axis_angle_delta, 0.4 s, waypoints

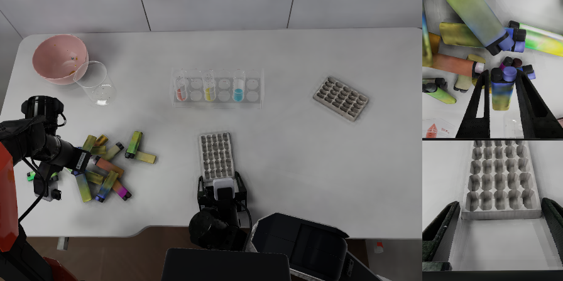R 277 9 15, 92 14 -36, 14 -99 -1, 78. L 309 347 48, 16 -7 -98, 31 95 -1, 22. Camera 8 -15 868, 40 5 -92, 3 -100 -4

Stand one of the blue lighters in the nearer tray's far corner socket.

right gripper: 6.6
left position: 0.3 0.0 2.5; rotation: 0.26 -0.97 0.00 1.6; gripper: 0.0
